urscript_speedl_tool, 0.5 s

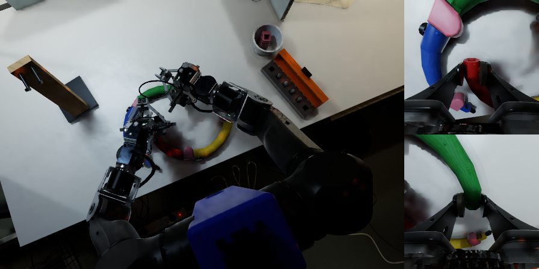R -63 893 282, -13 99 10, 51 -2 86, 30. L -164 896 175, -3 96 27, 99 0 11, 30. Camera 919, 0 99 16, 100 0 0

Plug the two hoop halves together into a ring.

speedl(in_tool([0.011, 0.028, -0.039, -0.17, 0.00, 0.78]), a=5) # right
rq_move(255) # right
speedl(in_tool([0.004, -0.001, -0.042, 0.00, -0.01, 0.00]), a=5) # left
rq_move(255) # left
